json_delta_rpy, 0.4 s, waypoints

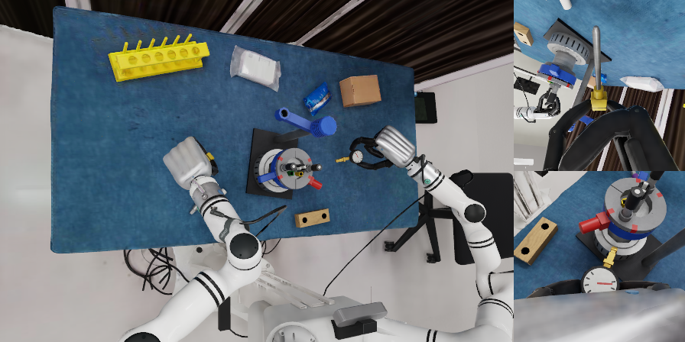R 443 -149 191, -28 55 -79, 80 59 13, 37, tips -12 95 122, -29 125 147, -26 72 85, -38 80 64, -56 81 57. L 428 261 158, 29 -80 -53, 79 51 -33, 16, tips 22 98 108, 47 118 135, 41 79 83, 54 82 67, 68 86 54. Camera 345 507 967, 6 -42 -91, -1 -91 42

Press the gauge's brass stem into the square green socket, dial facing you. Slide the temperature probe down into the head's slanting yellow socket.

{"right": {"position": {"x": -15.1, "y": 40.4, "z": 71.4}, "rotation": {"roll": -13.9, "pitch": -9.1, "yaw": 19.8}, "grip": 0.00, "thumb": {"thumb_x": 0.0, "thumb_y": 0.0, "thumb_z": 0.1}, "index": {"index_x": 0.0, "index_y": -0.6, "index_z": -0.1}, "ring": {"ring_x": 0.0, "ring_y": 0.0, "ring_z": -0.1}}, "left": {"position": {"x": -36.1, "y": -21.1, "z": 65.0}, "rotation": {"roll": -22.9, "pitch": -4.8, "yaw": -10.5}, "grip": 0.00, "index": {"index_x": 0.0, "index_y": -0.2, "index_z": -0.1}}}
